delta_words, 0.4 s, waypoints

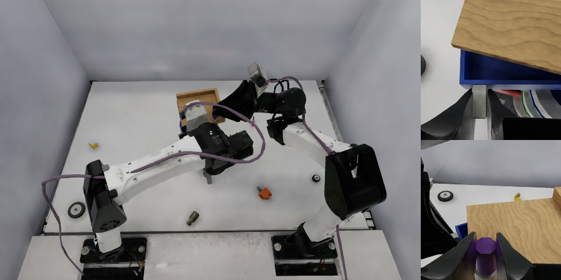R 25 524 428, -98 -16 -8, -8 -1 100, 16. L -49 609 375, -40 46 80, 89 -1 45, 10. Camera 852, 1 85 53, 100 -1 0

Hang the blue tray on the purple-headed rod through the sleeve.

R right 0 tipaway 0 open 16 L right 0 open 17
